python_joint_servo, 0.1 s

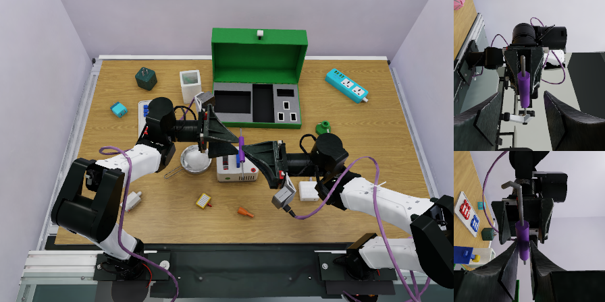R joints 36 72 29 44 -55 -89, 223 2 243, -2 100 0, 1 0 100, 13. L joints -21 90 44 45 70 -89, 251 31 240, -1 -100 0, 1 0 100, 50. Camera -172 50 947, 49 0 -87, 0 -100 0
right.servo_j([0.625, 1.260, 0.512, 0.761, -0.968, -1.558])
right.gripper.move(0.013)
left.servo_j([-0.369, 1.562, 0.766, 0.778, 1.230, -1.559])
left.gripper.move(0.050)

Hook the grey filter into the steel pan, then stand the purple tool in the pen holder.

right.gripper.move(0.000)
left.servo_j([-0.411, 1.587, 0.805, 0.767, 1.162, -1.561])
left.gripper.move(0.049)
